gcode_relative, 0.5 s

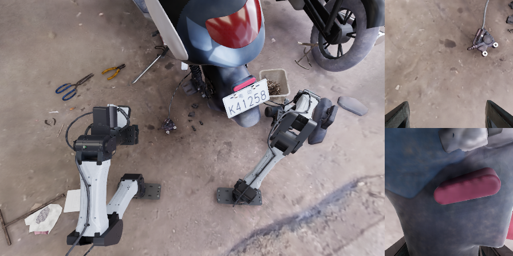R 354 -436 51, 2 19 -98, -24 -95 -19, 47. L 174 234 287, 57 1 -82, 2 -100 0, 66. Camera -138 -30 951, 45 3 -89, 5 -100 -1

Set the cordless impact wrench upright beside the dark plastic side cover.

T1 G91 G1 X0.3 Y-0.5 Z0.3 A-0.1 B-0.1 C0.2 S3.7
